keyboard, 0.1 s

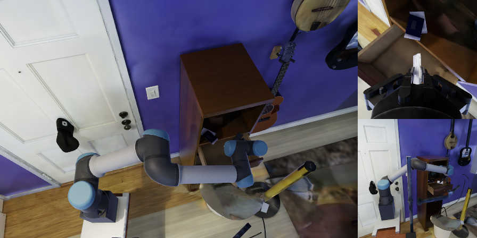R 326 1277 565, -22 89 40, 60 -20 78, 18. Camera 1325, 0 86 51, 100 0 0

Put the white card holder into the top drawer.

> a1 f5 w1 x18
